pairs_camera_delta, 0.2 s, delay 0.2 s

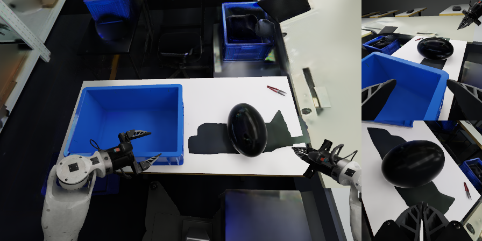R 449 115 707, -34 -26 90, 47 -88 -7, 0. L -102 87 646, 78 -22 59, 47 83 -30, 82. Camera 874, -8 -43 -90

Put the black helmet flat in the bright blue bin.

R: position x=-7 y=-41 z=+22 rotation rx=-3.3 ry=+2.5 rz=-17.2 | L: position x=+101 y=-41 z=+34 rotation rx=+0.5 ry=-0.1 rz=+16.3
